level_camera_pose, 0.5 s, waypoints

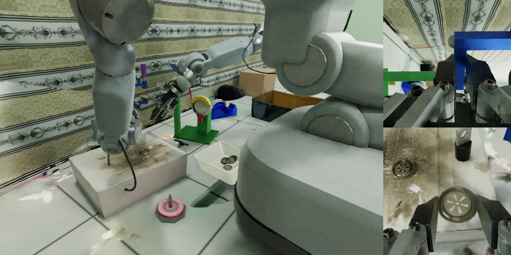R -149 335 842, -56 66 -50, -65 1 76, 36. L -207 268 849, -1 1 100, 1 -100 1, 10. Camera 518, 0 40 92, 100 0 0
R463584460444566450435501576036 L448567462499501600501400501010

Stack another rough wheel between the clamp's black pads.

R462553481466564431410500544026 L448567462499500600501400500000
